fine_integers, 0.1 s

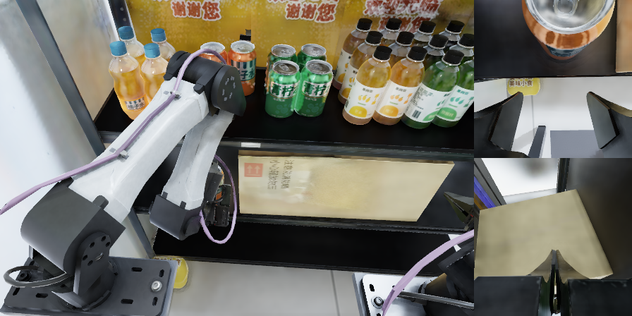R 345 -515 91, 95 22 -22, -22 -1 -98, 0. L 280 140 45, 70 0 -71, -2 -100 -3, 87. Camera -115 36 702, 67 3 -74, 6 -100 2
34459,-51451,9128,-14550,12067,-9215,0,27953,13970,4481,-28910,528,-11856,8700

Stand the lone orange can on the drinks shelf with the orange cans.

35423,-49167,8760,-14250,12504,-8009,0,27845,12769,5199,-29435,1549,-11933,8700
